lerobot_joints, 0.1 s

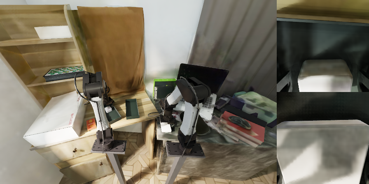R joints 19 98 35 -27 0 18, 209 -158 -49, 0 0 -100, 2 -100 0, 98. L joints 18 108 69 -49 0 -23, 317 334 23, 2 0 -100, 66 -75 1, 78. Camera -323 7 652, 82 7 -57, 6 -100 -3
{"right_j1.pos": 19.2, "right_j2.pos": 97.8, "right_j3.pos": 34.6, "right_j4.pos": -26.7, "right_j5.pos": 0.3, "right_j6.pos": 18.0, "right_grip.pos": 100, "left_j1.pos": 18.2, "left_j2.pos": 108.1, "left_j3.pos": 68.5, "left_j4.pos": -49.3, "left_j5.pos": 0.1, "left_j6.pos": -23.2, "left_grip.pos": 79}

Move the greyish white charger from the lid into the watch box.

{"right_j1.pos": 19.2, "right_j2.pos": 97.8, "right_j3.pos": 34.6, "right_j4.pos": -26.6, "right_j5.pos": 0.1, "right_j6.pos": 18.1, "right_grip.pos": 100, "left_j1.pos": 18.0, "left_j2.pos": 108.2, "left_j3.pos": 67.1, "left_j4.pos": -49.5, "left_j5.pos": 0.5, "left_j6.pos": -22.9, "left_grip.pos": 79}
